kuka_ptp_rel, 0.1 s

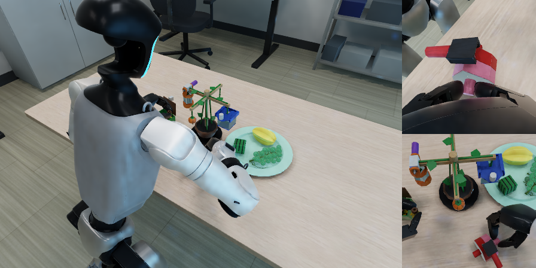R joints -38 -52 51 -18 -9 24 13, 190 -49 46, -56 48 -68, 75 64 -16, 13, tips -32 76 131, -33 95 124, -59 42 53. L joints -6 23 -3 -43 -9 64 29, 251 154 112, 52 -74 -42, 80 60 -5, 13, tips 24 74 117, 24 95 119, 54 44 49. Camera -220 -413 694, 55 48 -68, 66 -75 0

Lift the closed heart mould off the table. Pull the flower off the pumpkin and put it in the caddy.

R: PTP_REL {A1 1.49, A2 -1.41, A3 -1.60, A4 1.63, A5 1.19, A6 -3.13, A7 -1.30}
R: GRIP(0.0)
L: PTP_REL {A1 -2.91, A2 0.07, A3 1.62, A4 3.17, A5 -0.07, A6 1.87, A7 -0.04}
L: GRIP(0.0)
